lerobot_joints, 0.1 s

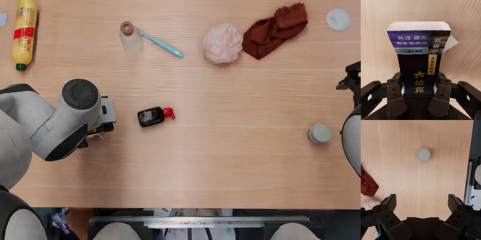R joints -1 -42 0 -152 0 111 44, 333 -258 320, 2 0 -100, -100 0 -2, 85. L joints 23 7 -6 -158 57 155 -5, 337 372 28, -8 33 -94, -97 -23 0, 49. Camera 202 60 911, 18 1 -98, 0 -100 -1
{"right_j1.pos": -0.8, "right_j2.pos": -41.7, "right_j3.pos": -0.1, "right_j4.pos": -151.6, "right_j5.pos": -0.4, "right_j6.pos": 110.9, "right_j7.pos": 44.3, "right_grip.pos": 100, "left_j1.pos": 23.5, "left_j2.pos": 6.9, "left_j3.pos": -6.5, "left_j4.pos": -157.8, "left_j5.pos": 57.0, "left_j6.pos": 155.2, "left_j7.pos": -5.4, "left_grip.pos": 58}

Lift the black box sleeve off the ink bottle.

{"right_j1.pos": -0.8, "right_j2.pos": -41.7, "right_j3.pos": -0.1, "right_j4.pos": -151.6, "right_j5.pos": -0.4, "right_j6.pos": 110.9, "right_j7.pos": 44.3, "right_grip.pos": 100, "left_j1.pos": 25.1, "left_j2.pos": 6.6, "left_j3.pos": -5.2, "left_j4.pos": -159.2, "left_j5.pos": 58.1, "left_j6.pos": 158.3, "left_j7.pos": -3.3, "left_grip.pos": 58}
